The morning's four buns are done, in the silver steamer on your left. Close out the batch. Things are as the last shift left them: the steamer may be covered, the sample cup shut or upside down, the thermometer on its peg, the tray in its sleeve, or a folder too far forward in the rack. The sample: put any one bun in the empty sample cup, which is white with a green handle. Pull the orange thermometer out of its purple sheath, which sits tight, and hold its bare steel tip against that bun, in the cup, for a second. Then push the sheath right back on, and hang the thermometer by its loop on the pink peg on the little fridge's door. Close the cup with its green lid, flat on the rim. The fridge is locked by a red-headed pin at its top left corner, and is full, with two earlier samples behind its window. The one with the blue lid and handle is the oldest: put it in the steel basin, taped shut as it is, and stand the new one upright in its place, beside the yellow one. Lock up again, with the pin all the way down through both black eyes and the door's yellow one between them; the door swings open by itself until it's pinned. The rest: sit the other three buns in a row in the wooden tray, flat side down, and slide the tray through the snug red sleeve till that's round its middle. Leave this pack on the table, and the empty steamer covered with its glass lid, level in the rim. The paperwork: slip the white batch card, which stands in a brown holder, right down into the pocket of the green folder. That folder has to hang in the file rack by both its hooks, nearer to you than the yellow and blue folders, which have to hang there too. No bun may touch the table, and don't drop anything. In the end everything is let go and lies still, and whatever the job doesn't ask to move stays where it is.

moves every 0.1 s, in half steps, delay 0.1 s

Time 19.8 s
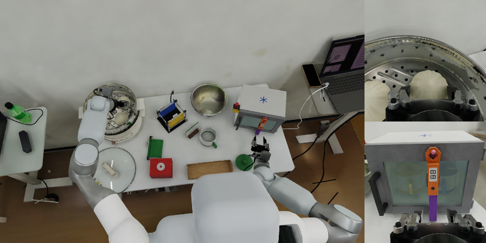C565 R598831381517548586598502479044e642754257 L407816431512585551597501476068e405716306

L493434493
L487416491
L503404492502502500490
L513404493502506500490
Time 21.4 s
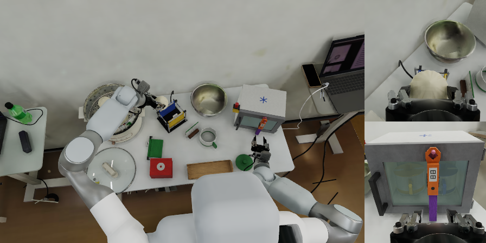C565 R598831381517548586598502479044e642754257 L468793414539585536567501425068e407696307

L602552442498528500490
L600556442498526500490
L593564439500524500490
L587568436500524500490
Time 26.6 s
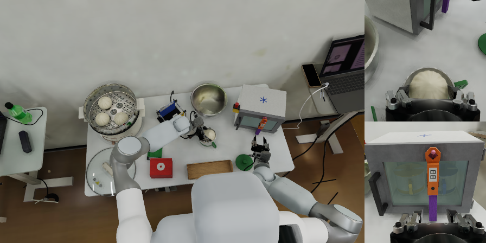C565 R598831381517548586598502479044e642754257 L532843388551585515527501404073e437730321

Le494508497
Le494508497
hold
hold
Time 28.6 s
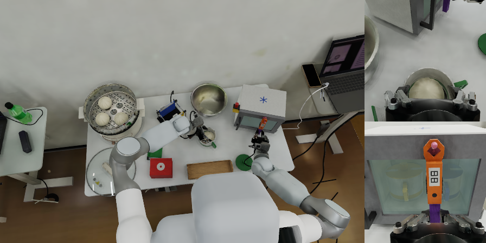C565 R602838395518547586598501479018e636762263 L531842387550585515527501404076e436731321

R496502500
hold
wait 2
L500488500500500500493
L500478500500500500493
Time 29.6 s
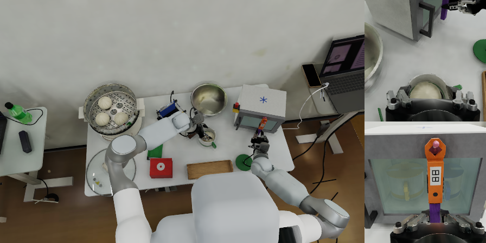C565 R601838395518547586598502479018e636762263 L531832388550585516525504403070e432725321

L493452491548534507489
L493464489551538509492
L487474487553538509495
L487474487553538509500
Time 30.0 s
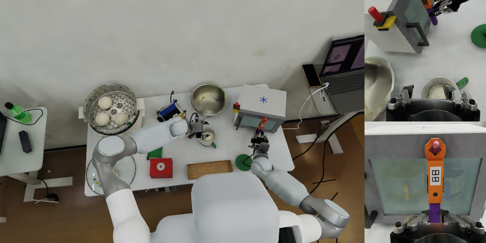C565 R601838395518547586598502479018e636762263 L529822389551579535500540408060e423718318

R497490490 L487476487551540509500
R496482478 L487474489553540509500e466488481
R490476459 L481476492553536511500e466494481
R489476447 L485476488551536509500
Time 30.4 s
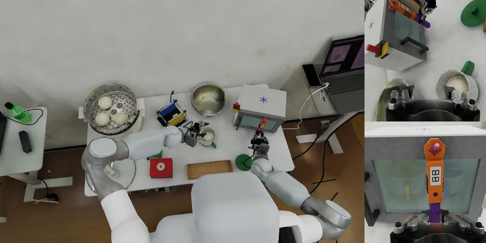C565 R600836392518547586598501479018e637761262 L526816388558565548472572436059e416714315

R461472452493488493490 L487476489551538509500
R435468463487476485490 L482476494553538509500
R405454489484462474490 L482478494553538509500
R385452503479456468490 L480478494551536509500
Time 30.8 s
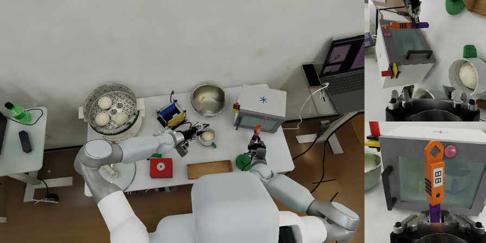C565 R590832382512553584599492491018e641756261 L525809387570548553455587480059e412711312

R374442516479454468490e485510547 L478478500553536511500e483502488
R371440519479452470490e476516560 L476476502555536512500e485504490
R365442519479452472490 L478476504554534507500
R365438519481454470490 L480478500553534509500
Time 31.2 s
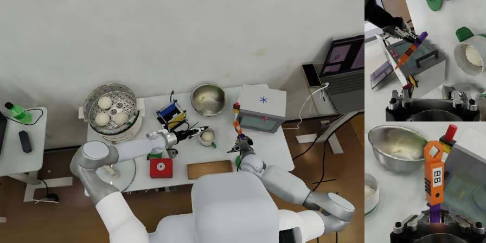C565 R568826381501568574591468528018e639754272 L523803385582533548450582529059e410711311

R365438521481454472490 L478480502553534511484
R377436522479450464490e444276738 L482478500551536511484
R411438525484456462490e429270708 L485484505539526508485
R433440528486462462490e418282675 L489488509526516505493e502506500
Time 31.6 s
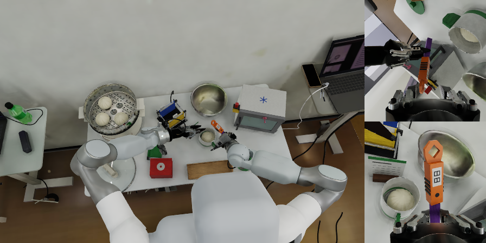C565 R544822379491577563576465554018e633741297 L520798384591522536458560568045e411710311

R471446531493474469490e436330618 L496496504512508503500e498506498
R497454534502486480490e459388564 L495496506
R501466528507496493490 L498498502
R500494504 L498498502
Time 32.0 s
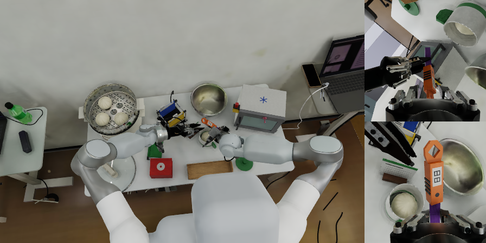C565 R539815382494581558562457566018e624718316 L519797384592521533461554575040e411711311

hold
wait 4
L500500500492492499500
L502500498484484500500
L509496487466472501500
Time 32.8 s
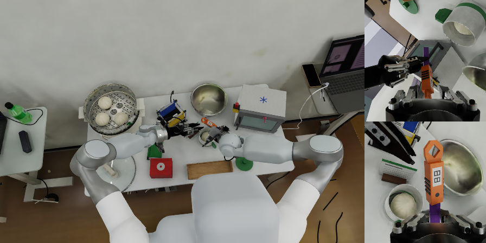C565 R539815382495581558562457566018e624717316 L518797385590523536457556571040e410709311

L514492481454460501500
L518490478464470500500
L520490476476482500500
L507496491488490501500
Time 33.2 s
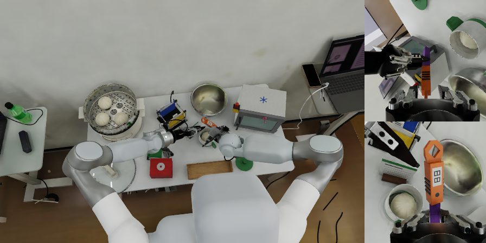C565 R539815382495581558562457566018e624717316 L519797384580535549443570542040e407704308

L507496493
hold
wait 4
L512504505
L523508512
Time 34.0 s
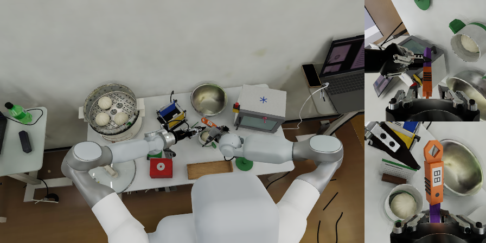C565 R539815382495581558562457566018e624717316 L520797383578537550442572538040e407703308

L538516522500500502500
L545522531
L540516524
L524514518
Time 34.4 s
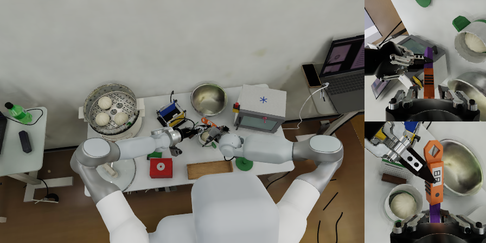C565 R539815382495581558562457565018e624717316 L527800387578538550441571538040e413706312

L511508511
L506504505
L502502502500500502460
L504502502500500502460
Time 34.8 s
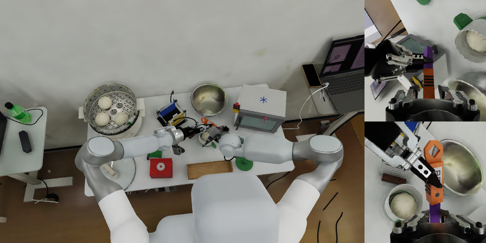C565 R539815382495581558562457565018e624717316 L529801389578538550441571538034e415708314

L504498500500502500472
L500500500500502500480
L500500500500500500479
L500500500500500500479
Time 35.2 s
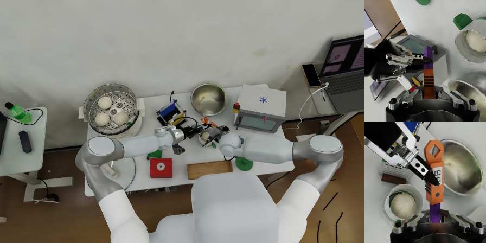C565 R539815382495581558562457565018e624717316 L530801389578538550441571538021e415707314

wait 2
L494492501
L486486503
L467468509
L453456511
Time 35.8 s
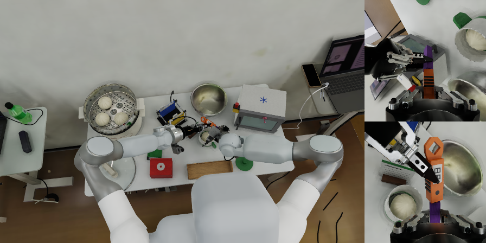C565 R539815383494581558563457565018e624717316 L528799389578538550441571538021e414706313

L444446515
L442444514
L442466512508508499490
L445492507516514498490
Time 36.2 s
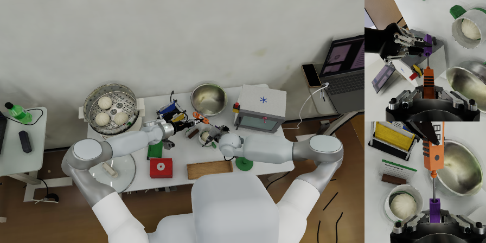C565 R539815382494581558562457565018e624717316 L518789392579537549442571540021e408701308

L452548497524520498490e484556494
L465582490532526497490e499590508
L471602485531526495490
L475600487530526497490
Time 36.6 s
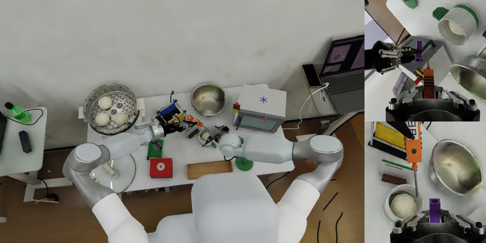C565 R539815382494581558562457565018e624717316 L511798389588526540453562563021e406711307

L491592489520518500490
L503586490508508501490
L515570489
L515562489
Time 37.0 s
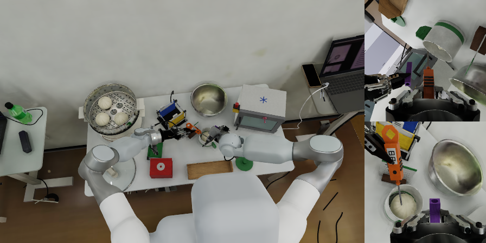C565 R539815382495581558562457565018e624717316 L510815386592521532462554575021e412726311

L511548493
L507540495e511540495
L501522506e507530495
L499510514
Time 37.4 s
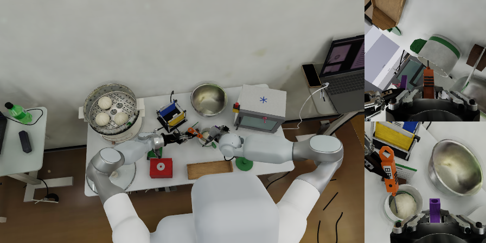C565 R539815382495581558562457565018e624717316 L512824385592521532462554575021e416734311

L499500512
L499500506
hold
hold
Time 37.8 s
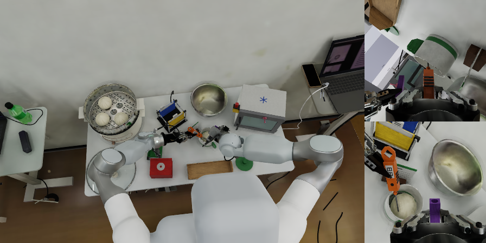C565 R539815382495581558562457565018e624717316 L512825386592521532462553575021e417736311

L500498502
L500498504
hold
hold
L502500502
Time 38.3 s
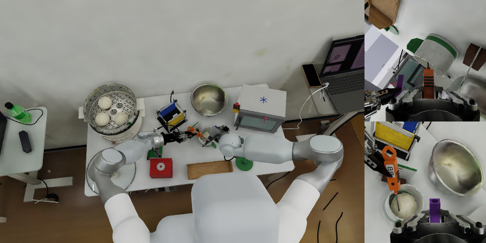C565 R539815382495581558562457565018e624717316 L512825387592521532462553575021e417736311

L502500504
L500500504
L498500504
L500500504
hold
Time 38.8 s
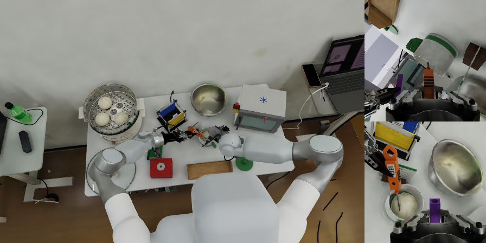C565 R539815382495581558562457565018e624717316 L512825387592520532462554575021e417736311

L500500502
L498500502
L500500504
hold
hold
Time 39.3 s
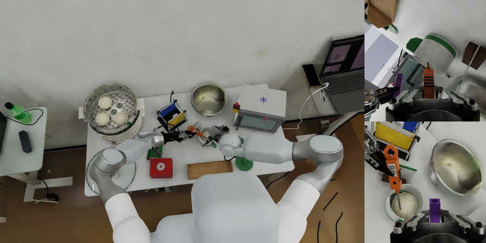C565 R539815382495581558562457565018e624717316 L512825388592520532462554575021e418736311

L500500502
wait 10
L500500502
hold
hold
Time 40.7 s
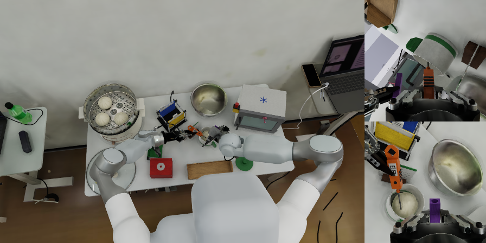C565 R539815382495581558562457565018e624717316 L512825389592520532462554575021e418736311

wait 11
L501490494
L499480488
L493460489
L489446493
